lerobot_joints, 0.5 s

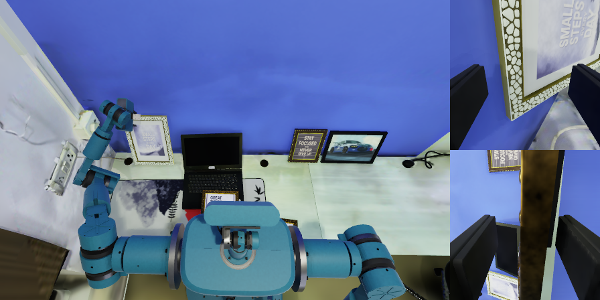R joints 70 -91 -14 29 -82 -117 60, 46 -222 13, 99 -12 1, 1 0 -100, 40. L joints -140 -62 122 -97 -33 99 59, 661 505 369, 50 3 -86, -86 1 -50, 57. Camera -108 33 1328, 53 1 -85, 2 -100 1
{"right_j1.pos": 70.5, "right_j2.pos": -91.3, "right_j3.pos": -13.6, "right_j4.pos": 29.3, "right_j5.pos": -82.0, "right_j6.pos": -117.1, "right_j7.pos": 60.1, "right_grip.pos": 56, "left_j1.pos": -139.8, "left_j2.pos": -61.7, "left_j3.pos": 121.8, "left_j4.pos": -96.9, "left_j5.pos": -33.0, "left_j6.pos": 99.2, "left_j7.pos": 59.2, "left_grip.pos": 80}

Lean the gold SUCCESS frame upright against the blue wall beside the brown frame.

{"right_j1.pos": 71.8, "right_j2.pos": -90.2, "right_j3.pos": -13.4, "right_j4.pos": 31.5, "right_j5.pos": -82.5, "right_j6.pos": -116.5, "right_j7.pos": 58.8, "right_grip.pos": 40, "left_j1.pos": -139.8, "left_j2.pos": -61.7, "left_j3.pos": 121.8, "left_j4.pos": -96.9, "left_j5.pos": -33.0, "left_j6.pos": 99.2, "left_j7.pos": 59.2, "left_grip.pos": 82}
